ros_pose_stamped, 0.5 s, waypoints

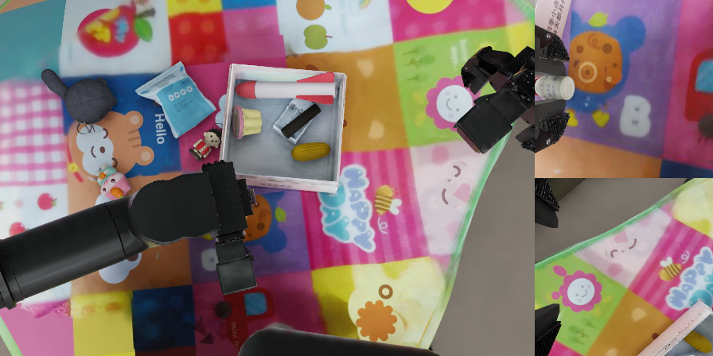R 427 -318 193, 2 -1 -100, 83 56 1, 82. L 368 91 39, 17 2 -99, -12 99 0, 25. Camera 160 43 1133, 22 -2 -98, -10 -99 0
right_pose: {position: {x: 0.4269, y: -0.3181, z: 0.1934}, orientation: {x: 0.467, y: 0.884, z: 0.002, w: 0.011}}
right_gripper: {position: 0.0824}
left_pose: {position: {x: 0.3676, y: 0.0915, z: 0.0387}, orientation: {x: -0.061, y: 0.995, z: 0.007, w: 0.084}}
left_gripper: {position: 0.0254}

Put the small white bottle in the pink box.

right_pose: {position: {x: 0.4268, y: -0.3183, z: 0.1933}, orientation: {x: 0.468, y: 0.884, z: 0.002, w: 0.012}}
left_pose: {position: {x: 0.3711, y: 0.0915, z: 0.0723}, orientation: {x: -0.062, y: 0.994, z: 0.006, w: 0.088}}
left_gripper: {position: 0.0000}
